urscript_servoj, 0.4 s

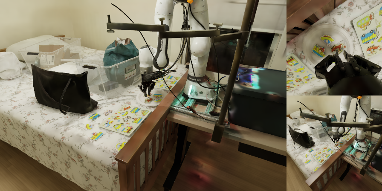R joints 5 14 15 -163 -10 173 60, 300 141 59, -7 2 -100, 49 87 -2, 28. Camera -228 1201 718, 41 -77 -49, -88 -47 0
servoj([0.0918, 0.2405, 0.2574, -2.8519, -0.1806, 3.0224, 1.0458])
rq_move(173)

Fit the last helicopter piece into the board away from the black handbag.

servoj([0.0947, 0.2022, 0.2552, -2.8897, -0.1772, 3.0328, 1.0599])
rq_move(174)
